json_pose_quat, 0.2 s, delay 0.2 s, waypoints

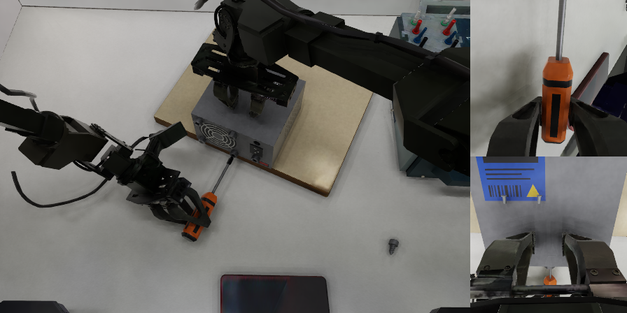R 388 6 124, 2 2 -100, -43 -90 -2, 28. L 224 85 40, -31 -68 -66, -27 -60 75, 24. Camera 22 -6 677, 44 4 -89, 2 -100 -4
{"right": {"position": [0.388, 0.006, 0.124], "rotation": [0.010, -0.976, 0.218, -0.006], "gripper": 0.028}, "left": {"position": [0.224, 0.085, 0.040], "rotation": [0.403, 0.890, -0.194, -0.089], "gripper": 0.024}}

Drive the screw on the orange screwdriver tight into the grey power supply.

{"right": {"position": [0.379, 0.008, 0.111], "rotation": [-0.003, -0.976, 0.216, 0.005], "gripper": 0.030}, "left": {"position": [0.229, 0.083, 0.041], "rotation": [0.401, 0.892, -0.190, -0.082], "gripper": 0.000}}
